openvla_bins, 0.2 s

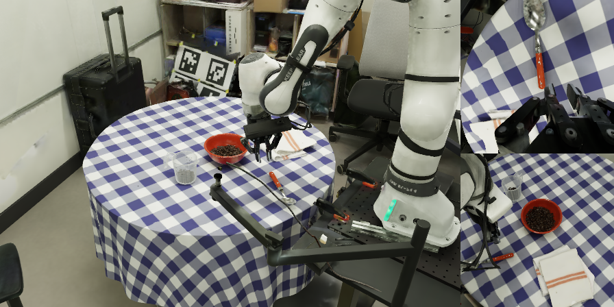R 107 14 1362, 14 82 56, -98 21 -6, 22. Camera 855, 0 -84 -55

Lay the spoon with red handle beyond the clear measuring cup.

139 138 134 128 122 122 69
